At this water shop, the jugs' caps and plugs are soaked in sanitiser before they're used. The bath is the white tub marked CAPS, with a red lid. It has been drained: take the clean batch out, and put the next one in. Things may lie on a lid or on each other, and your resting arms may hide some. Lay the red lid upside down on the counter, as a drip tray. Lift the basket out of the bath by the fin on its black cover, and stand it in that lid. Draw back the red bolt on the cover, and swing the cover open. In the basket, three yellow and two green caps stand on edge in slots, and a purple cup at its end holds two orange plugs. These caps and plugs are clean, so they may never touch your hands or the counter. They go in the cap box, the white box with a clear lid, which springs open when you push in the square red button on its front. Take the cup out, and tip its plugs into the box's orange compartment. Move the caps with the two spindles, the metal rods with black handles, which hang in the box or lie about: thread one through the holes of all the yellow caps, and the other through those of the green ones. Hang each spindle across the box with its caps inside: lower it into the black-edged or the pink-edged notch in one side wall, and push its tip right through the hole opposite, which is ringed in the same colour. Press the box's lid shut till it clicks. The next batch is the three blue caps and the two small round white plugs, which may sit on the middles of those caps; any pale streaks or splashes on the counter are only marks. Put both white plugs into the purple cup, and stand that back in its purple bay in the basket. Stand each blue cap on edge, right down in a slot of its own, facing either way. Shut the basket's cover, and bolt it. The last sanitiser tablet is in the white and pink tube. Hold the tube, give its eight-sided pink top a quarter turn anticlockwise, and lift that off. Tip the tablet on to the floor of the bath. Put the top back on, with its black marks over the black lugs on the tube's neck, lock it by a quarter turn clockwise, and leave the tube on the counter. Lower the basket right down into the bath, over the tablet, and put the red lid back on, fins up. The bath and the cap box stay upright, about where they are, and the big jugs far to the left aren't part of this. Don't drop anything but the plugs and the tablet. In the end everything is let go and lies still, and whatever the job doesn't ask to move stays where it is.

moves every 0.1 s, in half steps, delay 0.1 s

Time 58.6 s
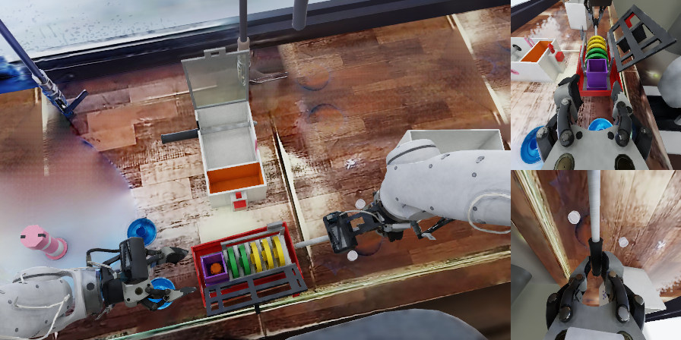C568 R557712305501600501473499596019e587584270 L473705282594524525526499404053e408616238

R474500488 L543510511
R467500489 L545510509
R467500489 L532506505
R469500491 L518504501
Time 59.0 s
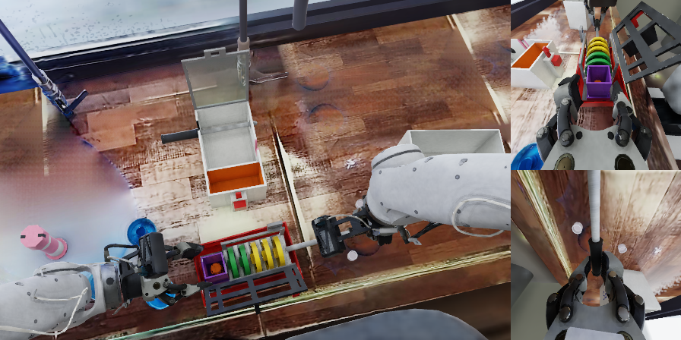C568 R552712303502600501473499596019e583584270 L480707284594524525526499403053e410618240

R469500491 L506502499500500500460
R467500493 L504500499502500500460
R467500493 L502498500502500500460
R467500493 L500500500500500500460
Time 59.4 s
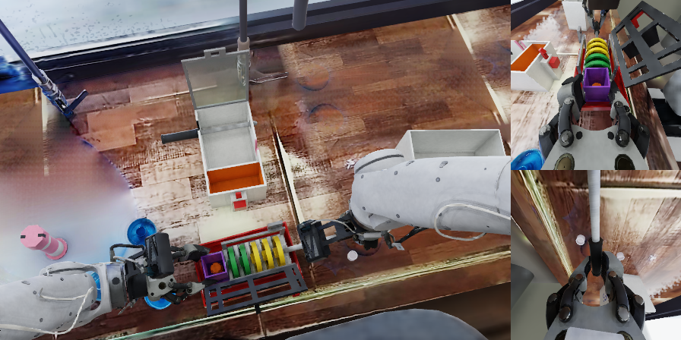C568 R545712301502600501473500596019e579584271 L481707284594524525526500403043e410618241

R469500493 L500500500500500500460
R469500493
R467500493
R467500491
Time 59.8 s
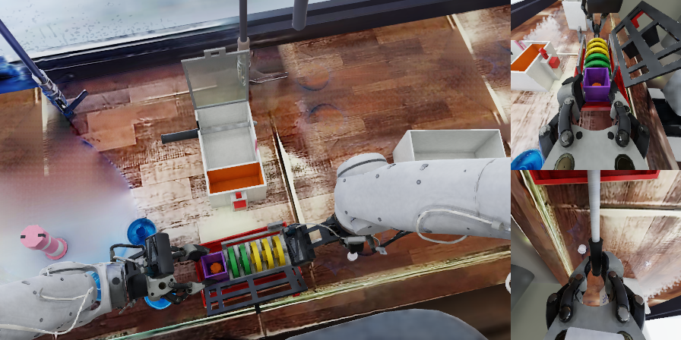C568 R538712299502600501473500596019e575585271 L481707284594524525526500403043e410618241

R481498495500500502490
R494496499499500504490
R500482502497500506490
R498468500497500506490
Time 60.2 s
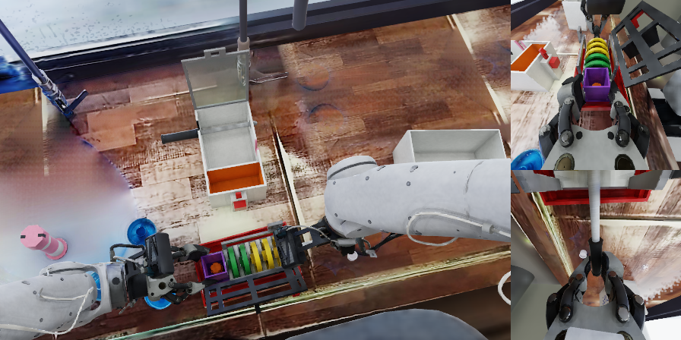C568 R537710298500600500473500596019e576583270 L481707284594524525526500403043e410618241

R499458504499502506490
R502456502499502506490
R511452506
R519456509501500504490
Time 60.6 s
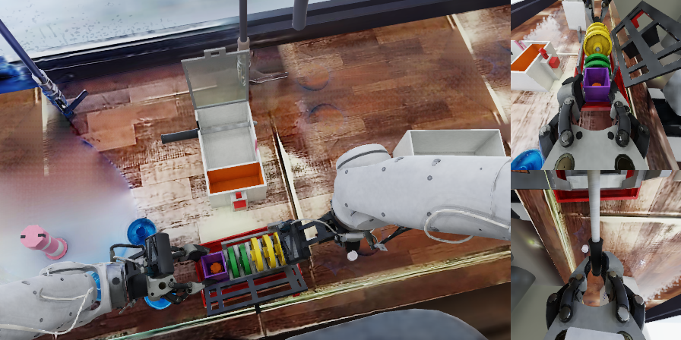C568 R537702298497600499473501596019e580580267 L481707284594524525526500403043e410618241

R519464509e537486482
R517472507
R514476504
R512480504
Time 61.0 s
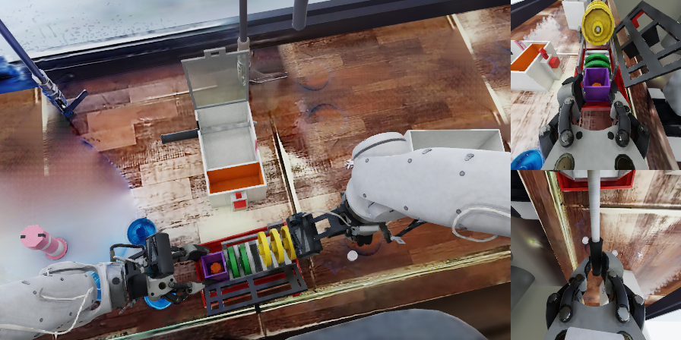C568 R540696300496600499473500596019e585578264 L481707284594524525526500403043e410618241

R512484504
R512488504500500502490
R510488504
R508488503
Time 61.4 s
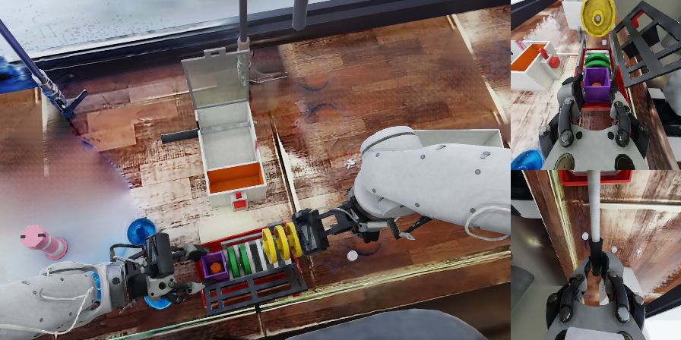C568 R542694300496600499473500596019e587576262 L481707284594524525526500403043e410618241

R506488503
R508490503
R506494503
hold
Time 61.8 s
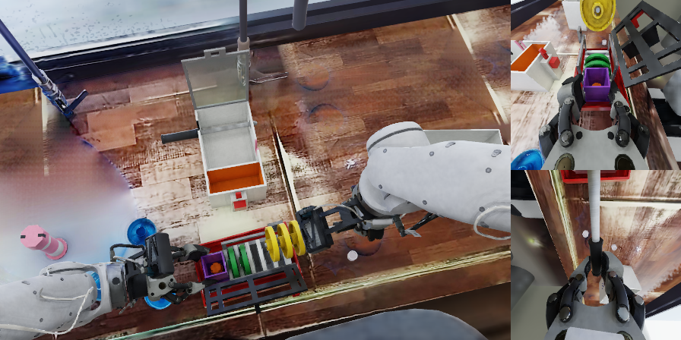C568 R544692301495600499473500596019e588576261 L481707284594524525526500403043e410617240

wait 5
L500482500
L500466500
L500444500
L498430500
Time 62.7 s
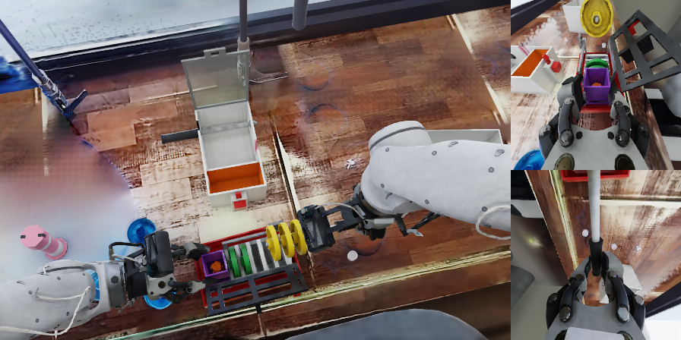C568 R544692301495600499473500596019e589576261 L482701284594524525526500403043e410612238

L499422506494496499490
L500420514490490500490
L502434523482482501490
L505446529474478500490
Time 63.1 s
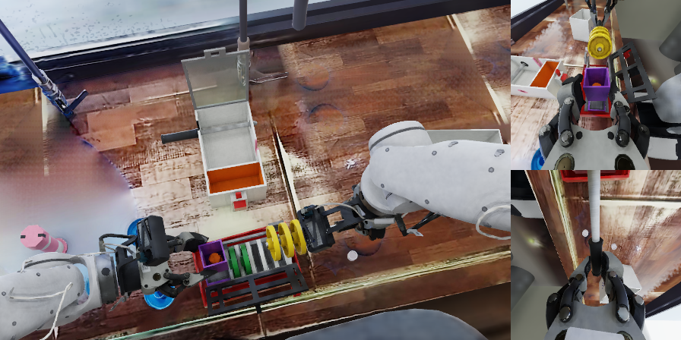C568 R544692301495600499473500596019e589576261 L482686288591527531535489407043e410599232

L509454532472476500490
L511454532471474502490
L511460530470476499490
L511464532470476499490
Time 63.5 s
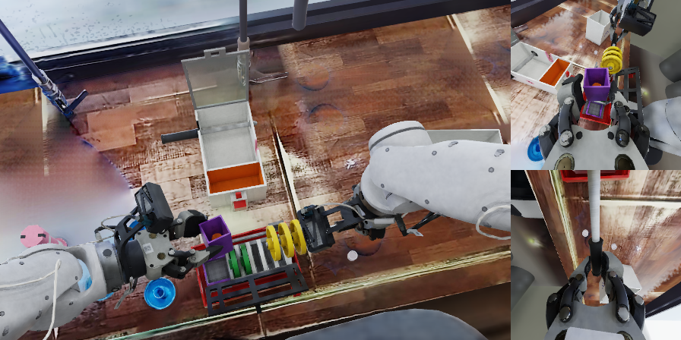C568 R544692301495600499473500596019e589576261 L484678294585534540550472418043e414590230

L509474532470476497490
L511478530472476496490
L509488532473476494490
L511494532471476489490
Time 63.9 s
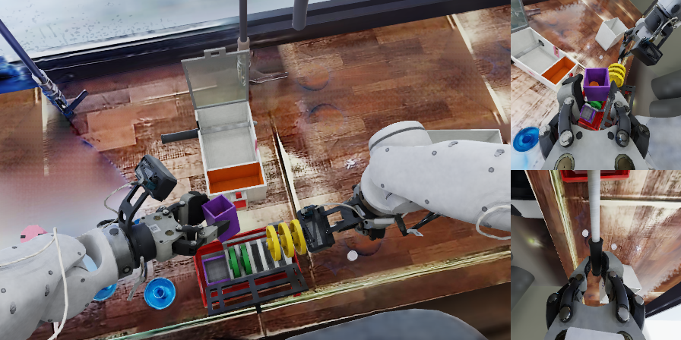C568 R544692301495600499473500596019e589576261 L486674302578541548563451439043e422582231

L513498532472476487490
L513500534473476490490
L513500534473476490490
L513500534474476488490e505502507
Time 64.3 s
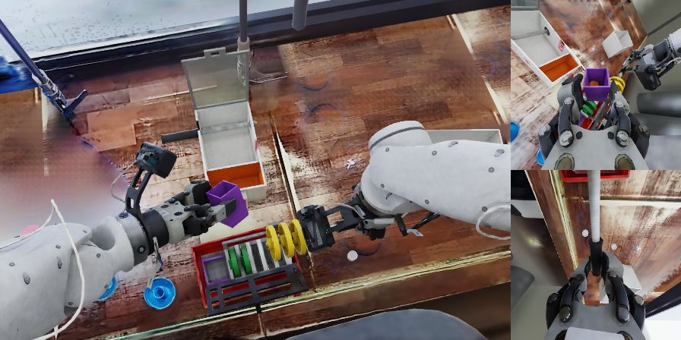C568 R544692301495600499473500596019e589576261 L488675308572545553567436464043e426581233

L512506536474474486490e498510510
L512508536474474484490
L513518534476476484490
L512524536477476482490
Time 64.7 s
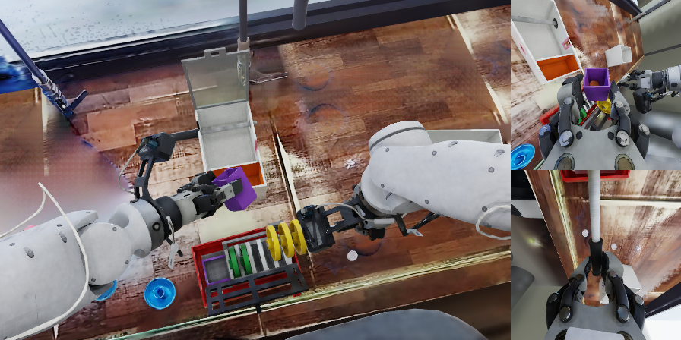C568 R544692301495600499473500596019e589576261 L490676315567548557565425486043e427583236

L513536534477474480490
L513542534479474478490
L513546530481476479490
L510540528484480483490
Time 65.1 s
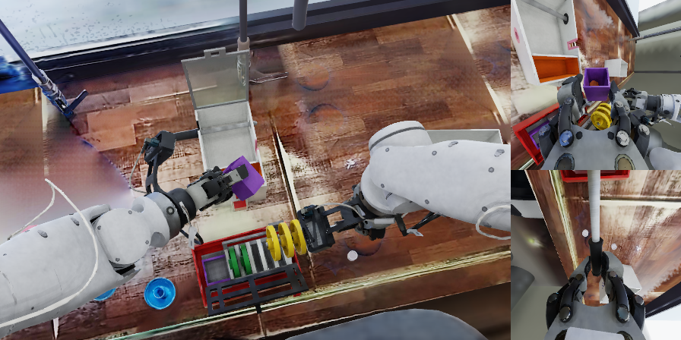C568 R544692301495600499473500596019e589576261 L492685322563547562552416512043e426591242

L509532522488484486490
L504518515493492491490e490526511
L502516512495492493490
L500512514495490493490
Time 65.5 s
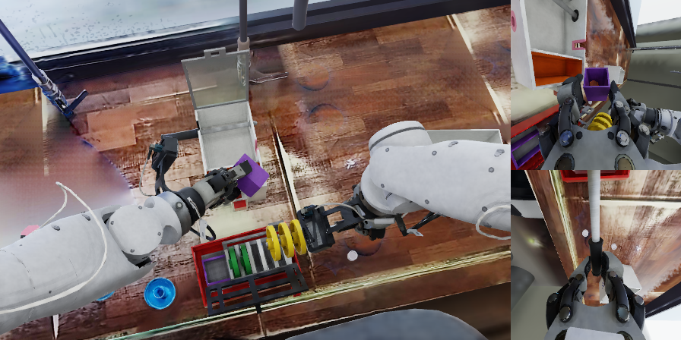C568 R544692301495600499473500596019e589576261 L493689325561547564545413520043e425597245

L502514512493492493490
L502512512495492493490
L500510510497494495490
L501512508497494495490
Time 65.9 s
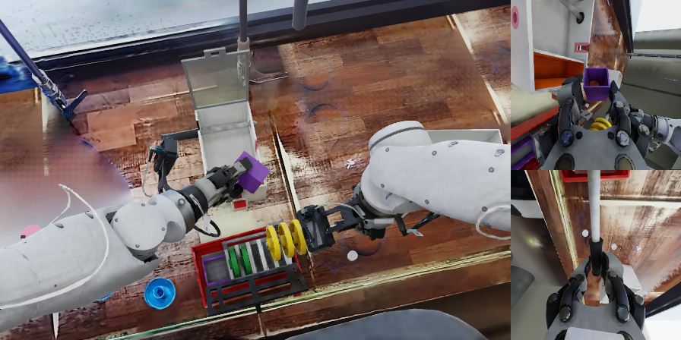C568 R544692301495600499473500596019e589576261 L494692326560547565541412525043e425600246

L502510511495494495490
L503510509495494495490
L501504506481482477490
L499502504464470460490
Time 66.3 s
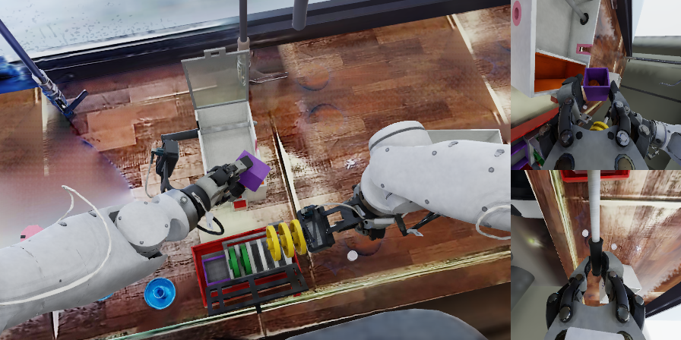C568 R544692301495600499473500596019e589576261 L494693328559547565532412535043e423603246

L498500502459466453490
L499496504459466453490
L500498502459466453490
L500496502459466451490e460546482
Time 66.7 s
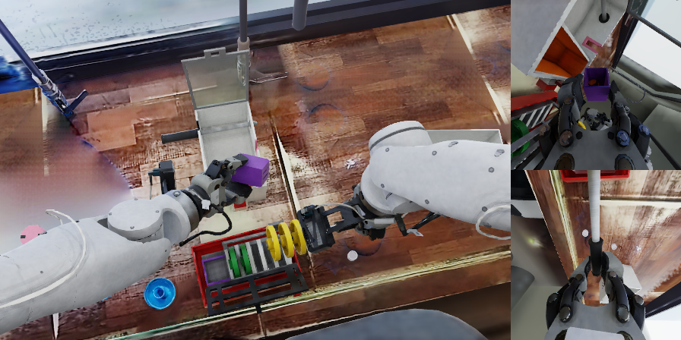C568 R544692301495600499473500596019e589576261 L494693328559548565491423564043e416610244

L500500502459466451490e463548480
L500500502459464451490
L498500502459464453490
L498500500457466453490
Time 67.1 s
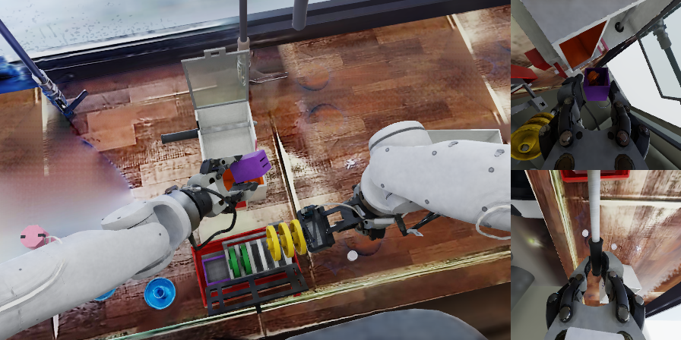C568 R544692301495600499473500596019e589576261 L494693328559547566448461576043e410618240

L498500500476480474490
L498500502493494493490e489522490
Le493516493
L496502501
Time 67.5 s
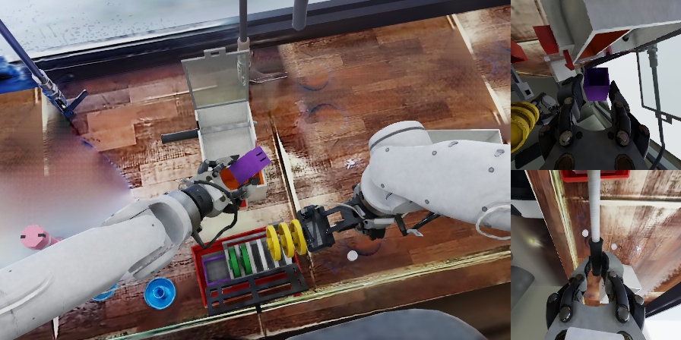C568 R544692301495600499473500596019e589576261 L495693328560547565441470575043e408622239

L496502501
L495502503
L498502502
hold
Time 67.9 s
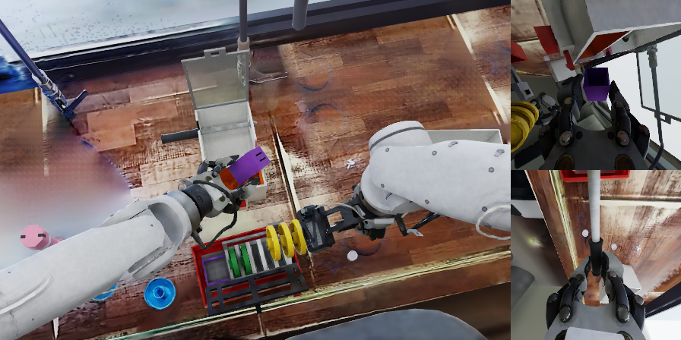C568 R544692301495600499473500596019e589576261 L494693328559547565441470575043e408622239

hold
hold
hold
hold
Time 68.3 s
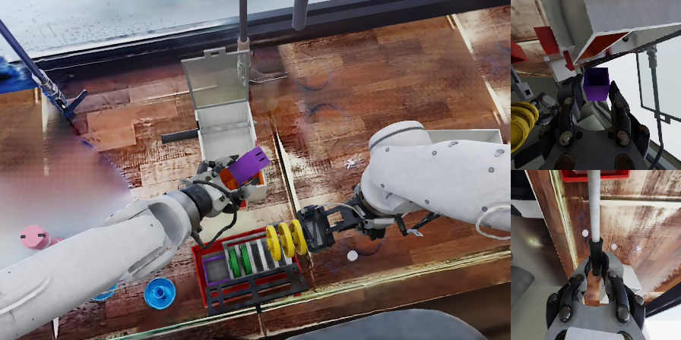C568 R544692301495600499473500596019e589576261 L494693328559547565441470575043e408622239

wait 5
L500500500522518526490
L500500500545536550490
L500500500554542557490
L498500500553542559490
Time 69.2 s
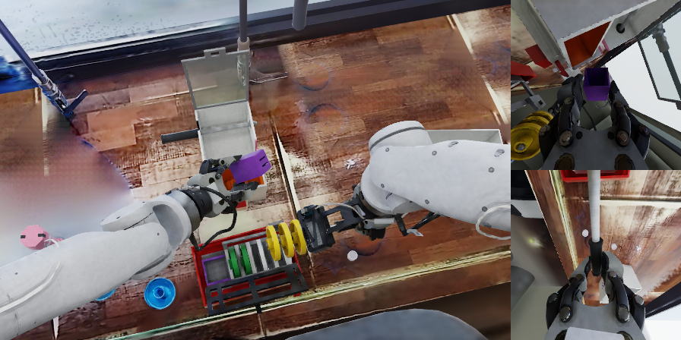C568 R544692301495600499473500596019e589576261 L494693328559546566469438572043e411618241

L498502500551542559490
L498500500551542559490e526464514
L496502499551540561490e528466513
L498502502551540559490
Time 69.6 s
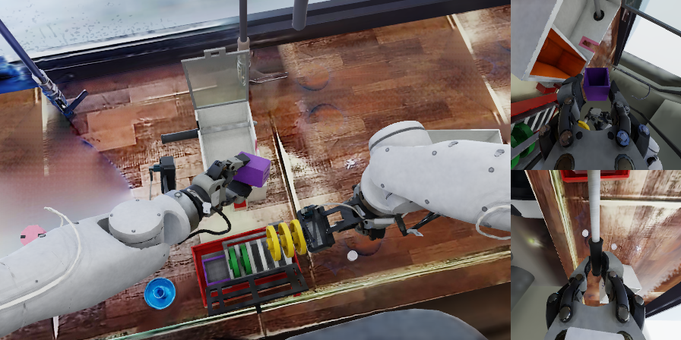C568 R544692301495600499473500596019e589576261 L494693328559546566527411538043e416608243

L488476496539530547490
L470452495525518534490
L464434496522514530490
L464432498522514530490
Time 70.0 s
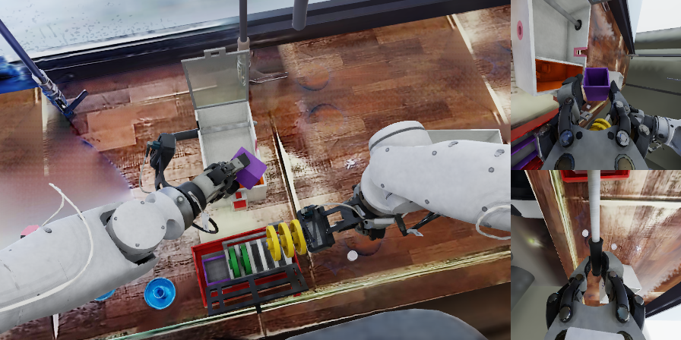C568 R544692301495600499473500596019e589576261 L490684327557548566553416515043e419598240

L466440499522514528490
L464448498522514528490
R486486522506502503490 L462464496522512526490
R475474545512502504490 L464472498524512526490e492478474
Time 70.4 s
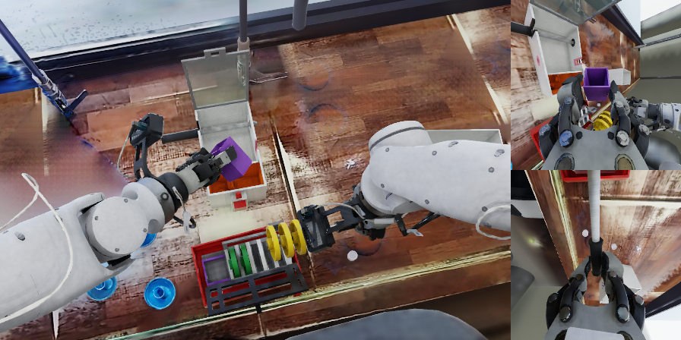C568 R542691303494600501474498597019e588576261 L483675327555548568569428495043e418590235

R466466559516502503490 L464488496524514526490e491488482
R466468561516504503490 L464496496525512524490
R468474562516504503490 L464506494525512522490
R468482562516502503490 L464512494525514522490
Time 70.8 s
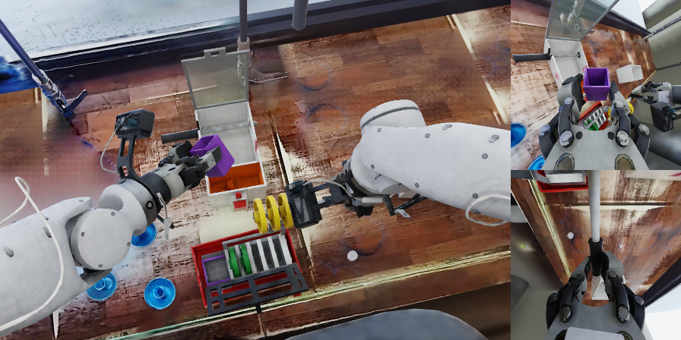C568 R536685315492599512477486596019e584576262 L477674326555544571578443475043e417588232

R466490561516502503490 L464518496525512522490
R466494561518504503490 L464522498525512522490
R466500561518504503490 L466532497523512522490
R464506561516502503490e478524527 L468538497523510520490
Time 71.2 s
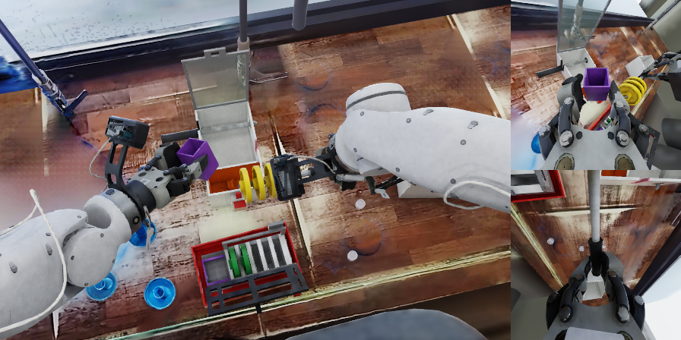C568 R529684328490597524479474594019e580579265 L471677326555538574582462458043e417591234

R462514561516502503490e477528531 L470550495522510518490
R464518559516502503490 L470558495520510515490
R467526555514502502490 L470566497520508515490
R467530555514502502490 L470570495522508516490
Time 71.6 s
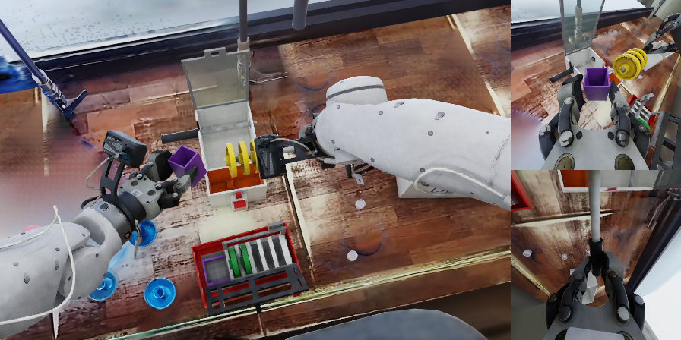C568 R523687340489593535482464591019e575584270 L466687325557531576582479447043e416599239

R467538554514502502490 L473572494520510515490
R468540550514502502490 L472572496518510513490
R481528527506502501490 L482546499511506508490
R487530518504500499490 L486544498507504507490
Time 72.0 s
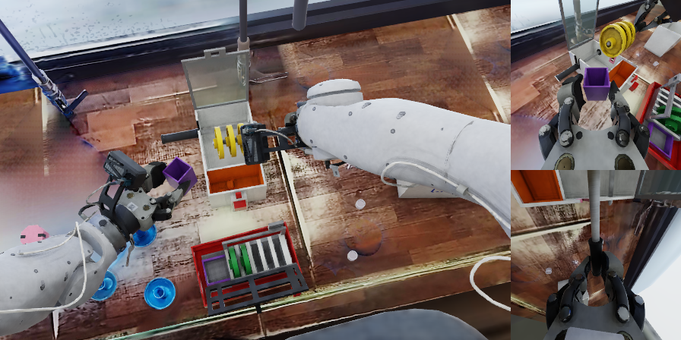C568 R518693348488590542484457589019e569591275 L462698325560527576580492440043e416610244

R489534520506502499490 L490540500511504508490
R489538517 L488546496509504507490
R493522509 L492528497
R497518506 L496522499
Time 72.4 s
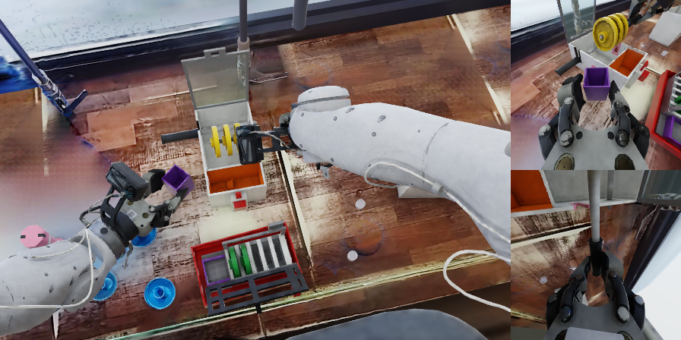C568 R517699350489589544484455588019e567594277 L461705324560525576578497438043e417616246

R498520502 L498520502
R500524500 L498522500502500500490
R498520502 L500518502e496522499
R500516502502500498490 L500516500
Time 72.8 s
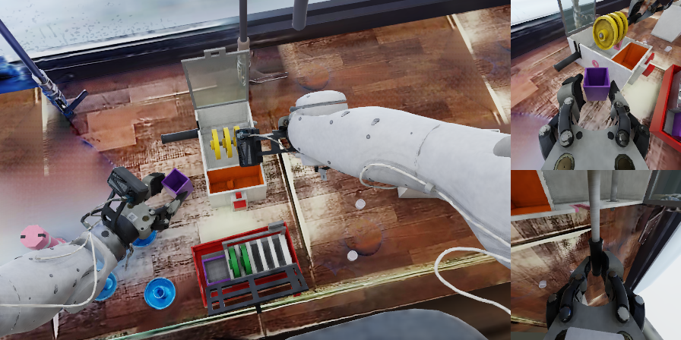C568 R517703350489589544484455588019e566597278 L461709324561525575578498438043e417619246

R498514502 L496512501502500502490
R498514500 L496510501
R500514500 L498510502
R500512502 L500512500
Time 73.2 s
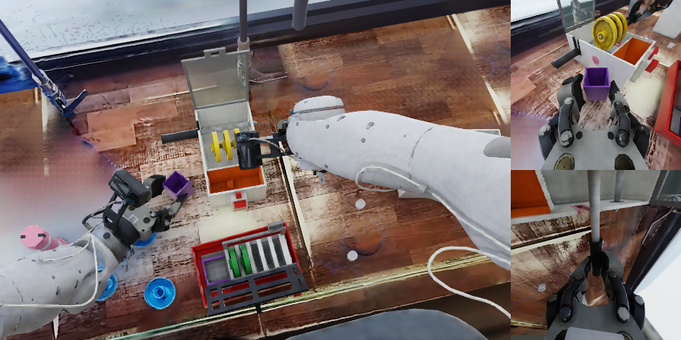C568 R517705350489589544484455588019e565598279 L460711324561525576578499438043e416621246

R500506502 L500506502
hold
hold
hold
